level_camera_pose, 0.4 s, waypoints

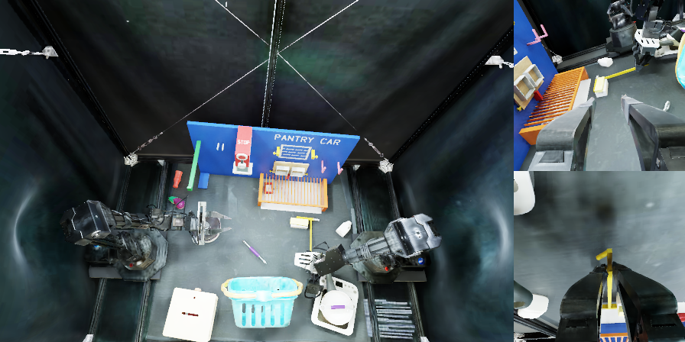R 270 1215 231, 5 95 32, -99 0 15, 4. L -55 1061 313, 100 5 0, -1 27 -96, 25. Camera 1244, 4 89 45, 100 -5 0
R568804308505595532401500515004 L486765328600505500499527404025

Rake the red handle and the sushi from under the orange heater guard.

R568804307505595531401501515000 L486765328600505500499527404026
